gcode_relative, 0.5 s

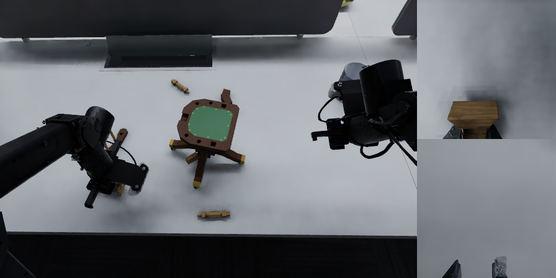R 351 -265 164, 42 6 -90, 9 -100 -2, 26. L 310 256 27, -1 -3 -100, -97 25 0, 19. Camera 4 4 707, 54 2 -84, -1 -100 -3

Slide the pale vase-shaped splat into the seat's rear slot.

T1 G91 G1 X-71.7 Y76.8 Z-6.5 A25.0 B-0.3 C7.9 S24.6
T2 G91 G1 X-12.8 Y-76.8 Z38.1 A0.0 B-17.1 C-35.3 S0.0
